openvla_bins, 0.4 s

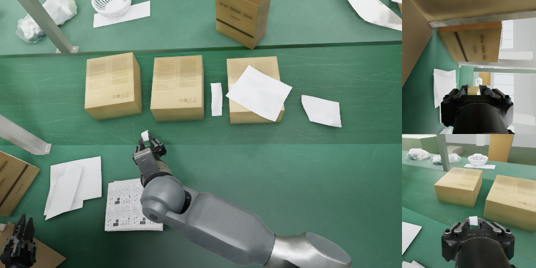R -173 9 848, -29 -47 84, 92 -39 10, 20. L -478 235 747, -18 -78 60, -14 -59 -80, 28. Camera 872, -9 -39 -92

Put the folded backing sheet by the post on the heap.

46 169 118 131 94 61 36 125 117 101 152 128 138 124
